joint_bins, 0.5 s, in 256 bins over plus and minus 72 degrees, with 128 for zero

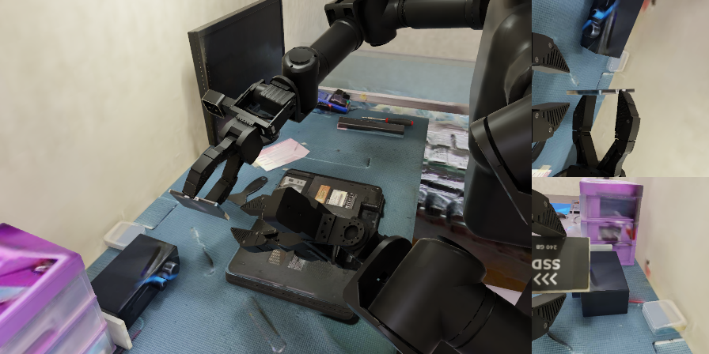R joints -78 -34 100 -101 -156 -1 -12, 476 141 142, 27 83 -49, -4 -50 -87, 69. L joints 40 20 11 -152 61 37 20, 369 163 145, 84 -31 -44, -6 -87 49, 36. Camera 144 630 604, 30 -76 -58, -93 -37 0

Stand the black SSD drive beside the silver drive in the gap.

128 128 128 128 128 128 128 135 123 128 127 130 130 130 131 86
